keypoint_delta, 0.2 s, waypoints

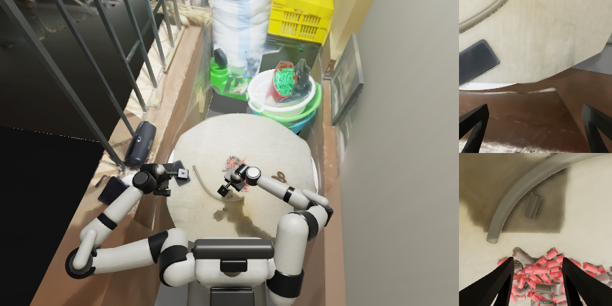R 58 1180 524, -1 100 0, -74 -1 67, 44. L -229 1020 453, 17 99 0, 0 0 -100, 86. Camera 1242, 2 86 52, 100 -3 0

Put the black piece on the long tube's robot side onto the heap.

R491502474507499499498500503 L500500500500500496500500505
